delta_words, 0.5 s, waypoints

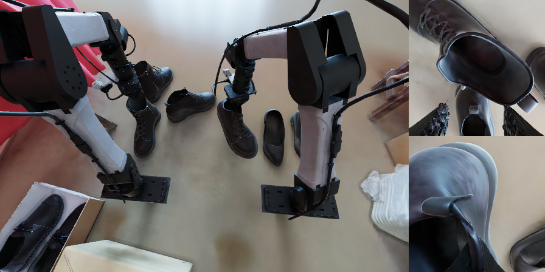R 104 561 416, -3 100 -8, 95 6 30, 5. L -286 494 437, -6 100 0, -42 -2 91, 46. Camera 719, -4 89 45, 100 4 0

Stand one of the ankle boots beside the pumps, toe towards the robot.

R right 20 up 12 near 6 tipaway 1 cw 13 tipleft 5 close 5 L right 40 down 10 away 41 tipnear 4 cw 5 tipright 3 close 1
